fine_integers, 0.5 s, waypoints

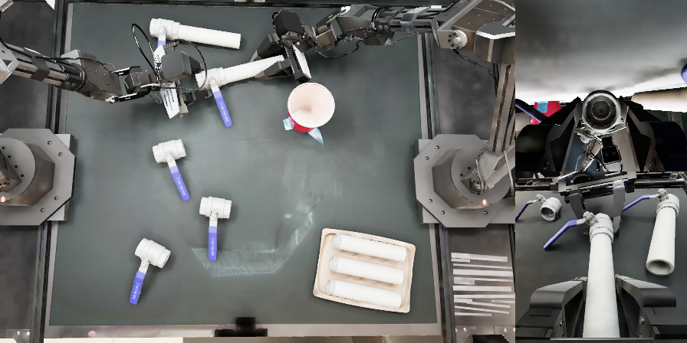R 252 -21 15, -29 84 -45, 95 28 -9, 32. L 221 91 17, 29 -82 -50, 95 29 8, 42. Camera -116 6 863, 15 -3 -99, 0 -100 4
25247,-2118,1521,-13117,-16599,-6986,3185,22066,9060,1715,13319,17058,-6758,4184

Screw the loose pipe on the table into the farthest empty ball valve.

25318,-2216,1427,-13145,-16611,-6912,0,21957,9063,1707,13320,17027,-6758,5536
